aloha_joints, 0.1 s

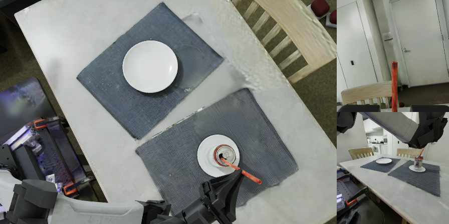R joints -40 144 114 48 -46 27, 588 -321 259, 97 12 22, 17 -96 -23, 6. Camera 469 -217 836, 9 18 -98, 86 -50 -1
[-0.705, 2.510, 1.997, 0.835, -0.804, 0.473, 0.08]

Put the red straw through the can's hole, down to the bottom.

[-0.699, 2.516, 1.975, 0.873, -0.808, 0.476, 0.00]
